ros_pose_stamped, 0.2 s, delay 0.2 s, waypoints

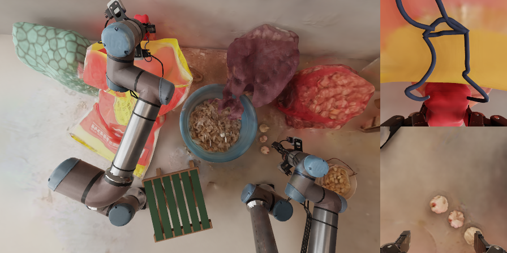R 311 -446 189, 9 -10 -99, 74 67 0, 88. L 870 255 458, 67 1 -75, -2 100 0, 49. Camera 420 72 1095, 5 -2 -100, -2 -100 1
right_pose: {position: {x: 0.3115, y: -0.4462, z: 0.1892}, orientation: {x: 0.403, y: 0.913, z: -0.029, w: 0.061}}
right_gripper: {position: 0.0876}
left_pose: {position: {x: 0.8704, y: 0.2551, z: 0.4575}, orientation: {x: -0.008, y: 0.934, z: 0.004, w: 0.357}}
left_gripper: {position: 0.0492}

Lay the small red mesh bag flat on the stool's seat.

right_pose: {position: {x: 0.3117, y: -0.4466, z: 0.1894}, orientation: {x: 0.404, y: 0.912, z: -0.029, w: 0.062}}
right_gripper: {position: 0.0875}
left_pose: {position: {x: 0.8715, y: 0.2545, z: 0.4976}, orientation: {x: -0.004, y: 0.935, z: 0.000, w: 0.356}}
left_gripper: {position: 0.0094}
